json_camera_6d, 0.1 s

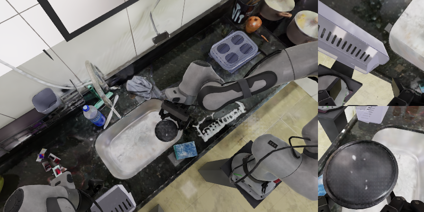R 48 106 919, -34 77 54, -83 -51 20, 81. L -224 368 741, 33 40 86, 31 -90 30, 88. Camera 1027, 0 -32 -95
{"right": {"position": [0.048, 0.106, 0.919], "rotation": [-0.432, 0.379, -0.819, -0.834, -0.513, 0.202], "gripper": 0.081}, "left": {"position": [-0.224, 0.368, 0.741], "rotation": [-0.892, -0.161, 0.422, 0.305, -0.903, 0.302], "gripper": 0.088}}

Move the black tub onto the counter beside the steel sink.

{"right": {"position": [0.029, 0.139, 0.917], "rotation": [-0.374, 0.396, -0.839, -0.866, -0.473, 0.162], "gripper": 0.066}, "left": {"position": [-0.224, 0.368, 0.741], "rotation": [-0.892, -0.159, 0.422, 0.304, -0.904, 0.302], "gripper": 0.088}}
